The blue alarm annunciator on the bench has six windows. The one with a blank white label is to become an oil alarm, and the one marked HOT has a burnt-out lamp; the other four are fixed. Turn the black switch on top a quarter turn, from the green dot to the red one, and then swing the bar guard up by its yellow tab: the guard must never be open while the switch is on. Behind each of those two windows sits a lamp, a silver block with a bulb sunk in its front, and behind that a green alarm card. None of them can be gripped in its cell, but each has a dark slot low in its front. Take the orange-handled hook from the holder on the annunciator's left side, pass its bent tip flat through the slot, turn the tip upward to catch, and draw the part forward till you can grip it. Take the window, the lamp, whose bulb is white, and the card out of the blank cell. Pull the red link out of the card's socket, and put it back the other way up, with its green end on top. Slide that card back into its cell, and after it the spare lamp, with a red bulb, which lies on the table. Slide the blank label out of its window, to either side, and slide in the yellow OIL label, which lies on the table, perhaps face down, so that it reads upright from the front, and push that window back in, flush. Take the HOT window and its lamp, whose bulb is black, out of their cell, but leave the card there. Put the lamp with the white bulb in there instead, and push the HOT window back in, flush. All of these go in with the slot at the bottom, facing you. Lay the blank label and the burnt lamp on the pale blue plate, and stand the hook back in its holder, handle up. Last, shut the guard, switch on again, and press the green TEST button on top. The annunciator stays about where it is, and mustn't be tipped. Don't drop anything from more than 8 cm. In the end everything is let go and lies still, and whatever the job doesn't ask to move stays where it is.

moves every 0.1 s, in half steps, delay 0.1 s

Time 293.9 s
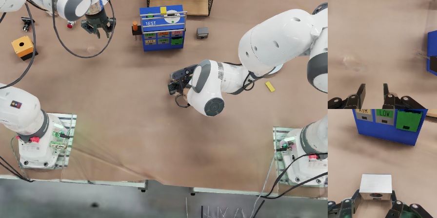C570 R513760378474572564592500538051e592616327 L436734414500600500599500510029e386599331

R505434622500544500490
R498442642500544502490
R489456647500540502490
R483478619500526504490
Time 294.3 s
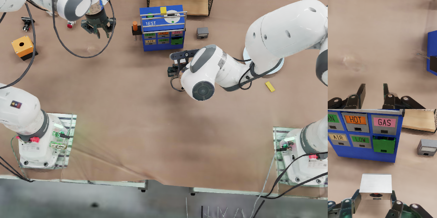C570 R516750393489573568598499518051e596613328 L436734414500600500599500510029e386599331

R479494591502516502490
R477512553502506502490
R476524529
R475528517
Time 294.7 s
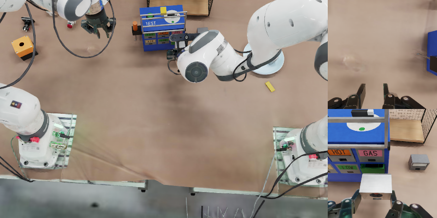C570 R517745405494572569600500508051e597614331 L436734414500600500599500510029e386599331

R475524515
R475522515
R475520515
R477518515
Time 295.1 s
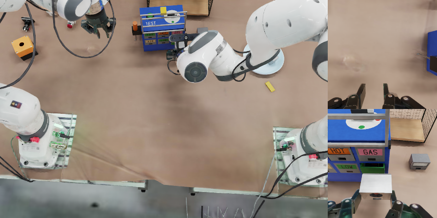C570 R516746405495572569600500508051e596615331 L436734414500600500599500510029e386599331

R483516511
R488510507
R494502502
R498496498
